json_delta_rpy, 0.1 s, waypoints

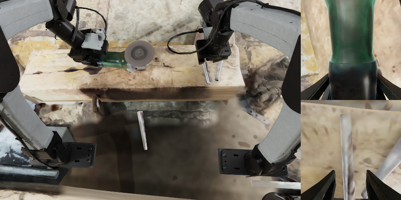R 351 -173 179, 1 -3 -100, 15 -99 3, 49. L 349 230 183, -7 -40 -91, -99 14 1, 58. Camera 14 9 787, 28 3 -96, 4 -100 -2

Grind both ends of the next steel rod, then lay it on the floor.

{"right": {"position": {"x": -0.8, "y": 1.2, "z": -15.1}, "rotation": {"roll": 1.5, "pitch": 0.7, "yaw": 0.7}, "grip": 0.51}, "left": {"position": {"x": 0.6, "y": 0.1, "z": -0.2}, "rotation": {"roll": 0.0, "pitch": -0.3, "yaw": -0.2}, "grip": 0.17}}
